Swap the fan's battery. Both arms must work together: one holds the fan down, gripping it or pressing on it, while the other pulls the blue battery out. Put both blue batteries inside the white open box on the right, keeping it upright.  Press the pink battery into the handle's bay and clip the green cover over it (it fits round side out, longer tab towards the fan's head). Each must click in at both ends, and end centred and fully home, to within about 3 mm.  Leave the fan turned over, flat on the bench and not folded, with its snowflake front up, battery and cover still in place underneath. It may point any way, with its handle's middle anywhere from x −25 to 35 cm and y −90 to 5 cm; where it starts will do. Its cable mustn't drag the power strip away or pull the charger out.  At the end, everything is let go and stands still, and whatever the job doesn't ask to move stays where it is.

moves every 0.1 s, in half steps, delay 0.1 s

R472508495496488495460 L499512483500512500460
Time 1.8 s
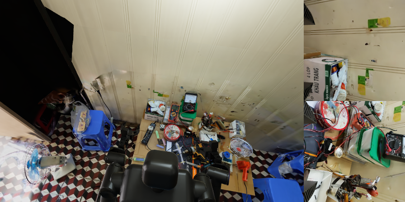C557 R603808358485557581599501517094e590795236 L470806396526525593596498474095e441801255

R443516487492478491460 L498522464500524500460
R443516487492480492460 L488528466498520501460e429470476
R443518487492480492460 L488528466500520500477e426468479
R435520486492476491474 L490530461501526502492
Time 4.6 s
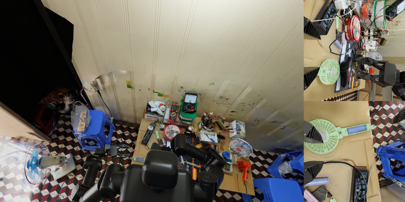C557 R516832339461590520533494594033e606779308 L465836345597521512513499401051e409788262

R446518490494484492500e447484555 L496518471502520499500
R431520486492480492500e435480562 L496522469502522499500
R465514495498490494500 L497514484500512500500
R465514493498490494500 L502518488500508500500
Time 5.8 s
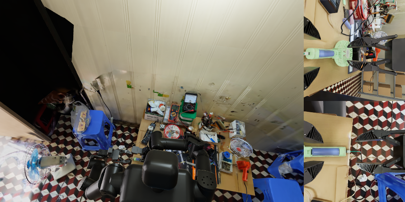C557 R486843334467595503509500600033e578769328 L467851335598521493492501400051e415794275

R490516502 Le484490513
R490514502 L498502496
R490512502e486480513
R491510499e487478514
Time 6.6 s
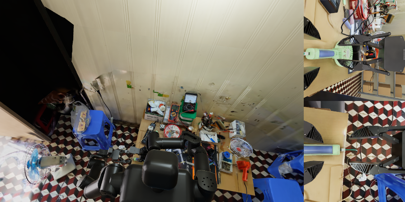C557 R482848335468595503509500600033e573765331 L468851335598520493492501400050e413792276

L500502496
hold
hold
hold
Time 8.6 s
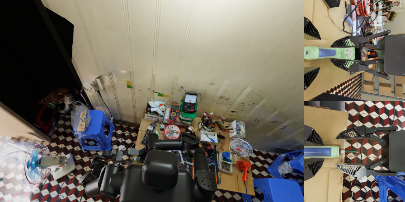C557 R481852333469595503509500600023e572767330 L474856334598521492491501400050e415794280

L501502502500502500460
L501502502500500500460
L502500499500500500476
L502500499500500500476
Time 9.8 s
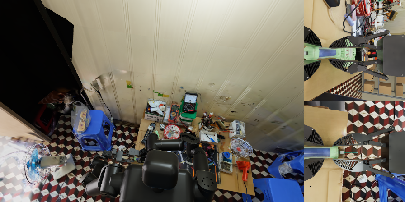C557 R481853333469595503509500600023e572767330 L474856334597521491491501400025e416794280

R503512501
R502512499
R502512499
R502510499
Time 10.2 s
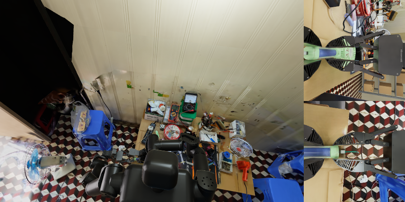C557 R481855334469595503509500600023e572768330 L474856334597521491491501400025e416794280

R501508497
R501508497
R500508500
R500508500
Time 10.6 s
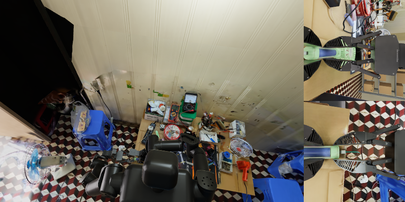C557 R482857333469595503509500600023e572768329 L474856334597521491491501400025e416794280

R500508500e499514492
R501508497e501514491
R500500500
R500500500
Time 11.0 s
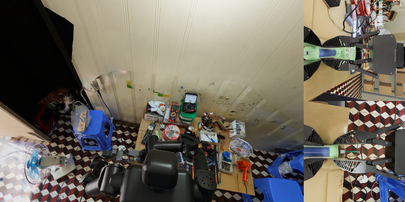C557 R481858334468595503509499600023e571770329 L474856334597521491491501400025e416794280

hold
hold
R502498499
R502496499
R500496500500500500477
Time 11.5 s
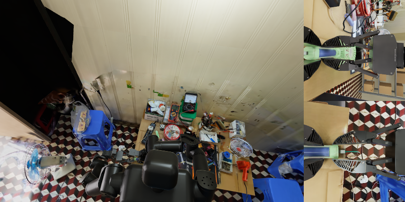C557 R481858334469595503509500600023e571770329 L474856334597521491491501400025e416794280

R500498500500500500477
R500498500500500500482
R500498500500500500482
R501498502500500500482
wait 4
R500480500
R500462500
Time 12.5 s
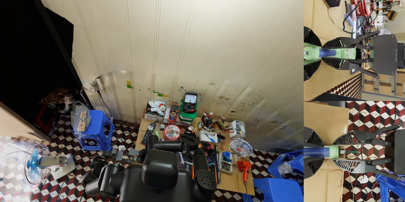C557 R481857333469595503509500600018e572770329 L474856334597521491491501400025e416794280

R518450506501508502490
R536444513503516503490
R562442517503526501490
R572438517502534504490
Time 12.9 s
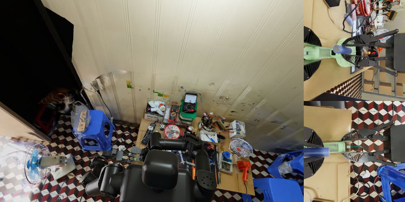C557 R488846335469595507518498598018e578769328 L474856334597521491491501400025e416794280

R571450520502532504490e580482490
R562464517502526504490e573468497
R561470520503522501490
R563480517500520500490
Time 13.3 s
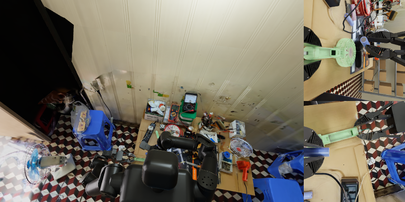C557 R502837339470594515539498592018e594767326 L474856334597521491491501400025e416794280

R562482524501522502490
R562484524503522501490
R563492521503520501490
R563498521501518502490
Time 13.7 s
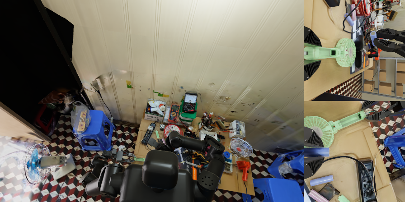C557 R516833344472594520552497585018e606764321 L474856334597521491491501400025e416794280

R567500524501520502490
R539498516501512502490
R540500513500512500490
R553500519501516502490
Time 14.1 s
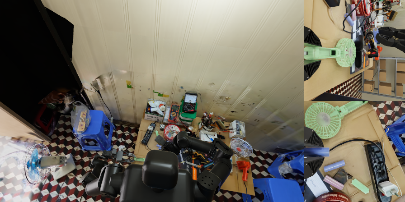C557 R527833348474594524562497579018e616762314 L474856334597521491491501400025e416794280

R569502525501520502490
R541500515500512500490
R539500516500512500490e520500474
R554500520501516502490e528498464
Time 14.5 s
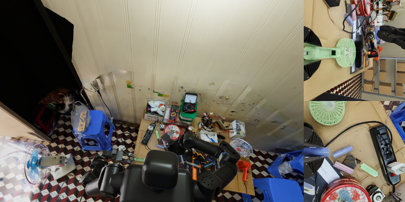C557 R538833351476593526570498572018e623759309 L474856334597521491491501400025e416794280

R571502524503520501490
R541500515502512499490
R540500513500512500490
R554500520501518502490
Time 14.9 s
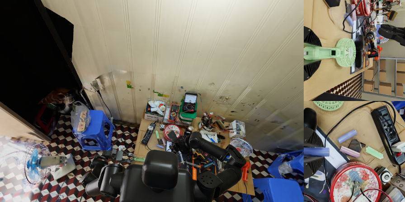C557 R549832355479593530577497564018e628758302 L474856334597521491491501400025e416794280

R573502528502522499490
R541502515500512500490
R544502516501512502490
R557500522501516502490
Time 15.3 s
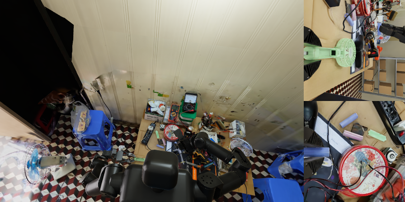C557 R559832359481593532583498555018e632754297 L474856334597521491491501400025e416794280

R574500527502520499490
R542502517502512499490
R544502516500514500490
R557502522501518502490
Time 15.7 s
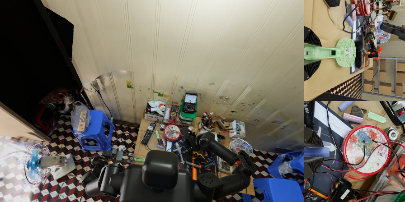C557 R570832363485592535588497547018e635752293 L474856334597521491491501400025e416794280

R573500528502520499490
R544502516500512500490e506502484
R544502516501512502490e505502485
R556502520501518502490
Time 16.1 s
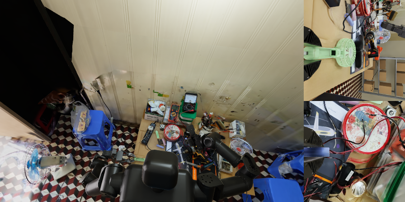C557 R581832367488592537593497537018e637750289 L474856334597521491491501400025e416794280

R574500525502522499490
R544502516500512500490
R544502516500512500490
R557502522503516501490
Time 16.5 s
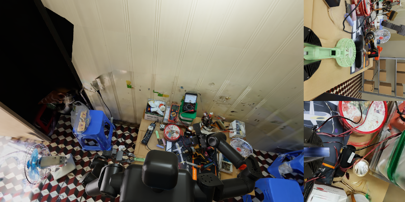C557 R592832370491592538596498526018e639748286 L474856334597521491491501400025e416794280

R572500526503520501490
R547502515500514500490
R546502515500514500490
R559504521500516500490
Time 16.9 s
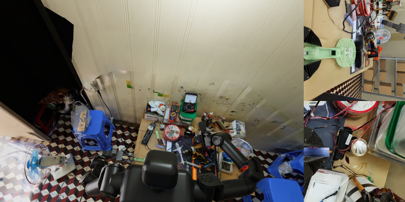C557 R603832375495592540599499515018e640747285 L474856334597521491491501400025e416794280

R571502524502520499490
R546500515502512499490
R544506512501510502490
R560514514501514502490
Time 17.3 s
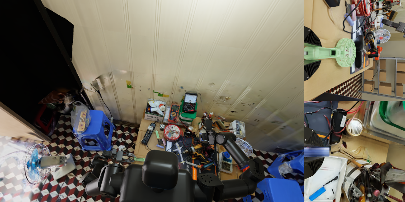C557 R613832378499592540600499506018e640746285 L474856334597521491491501400025e416794280

R572514515502518499490
R547510508502512499490e497512497
R537512506500508500490e497514499
R532514504500508500490
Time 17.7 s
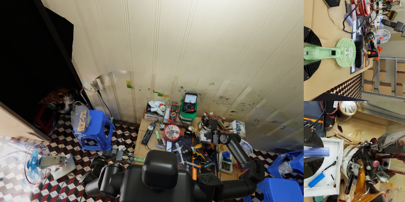C557 R624834380502591541600499496018e640747284 L474856334597521491491501400025e416794280

R535512505500508500490
R528510504500506500490
R523510503
R515508505500504500490
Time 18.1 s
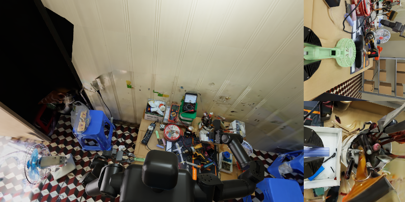C557 R631837381504591541600500492018e639748284 L474856334597521491491501400025e416794280

R514506503
R512506503500504500490
R512506503
R512506502
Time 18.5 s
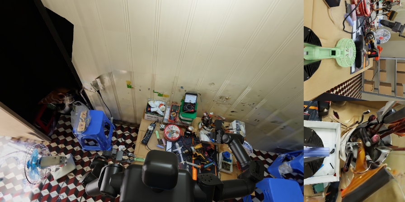C557 R634837382505591541599500489018e639748285 L474856334597521491491501400025e416794280

R512506502500504500490
R507504501
hold
hold
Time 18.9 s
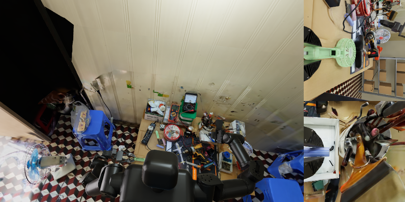C557 R635838382506591541599500487018e639749285 L474856334597521491491501400025e416794280

hold
R499524509
R498544516
R497552508
R500546500
